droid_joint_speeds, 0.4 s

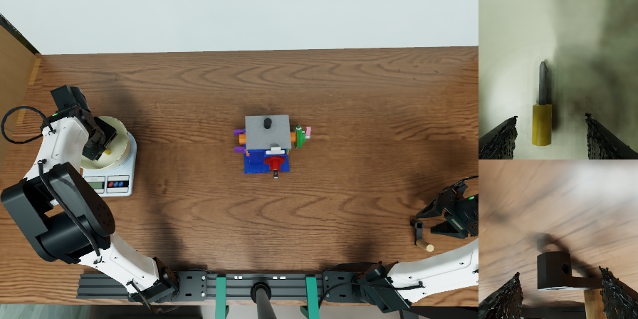R joints -53 117 74 -74 -7 -15, 162 -440 36, -15 45 -88, -69 -69 -23, 50. L joints 25 112 81 -41 -10 -32, 379 466 82, 19 30 -94, 86 -50 2, 39. Camera 68 33 799, 34 4 -94, 0 -100 -4

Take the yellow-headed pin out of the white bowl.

[-0.01, 0.00, -0.04, 0.04, 0.00, -0.01, 0.47, 0.01, 0.06, -0.02, 0.07, 0.01, 0.01, 0.59]
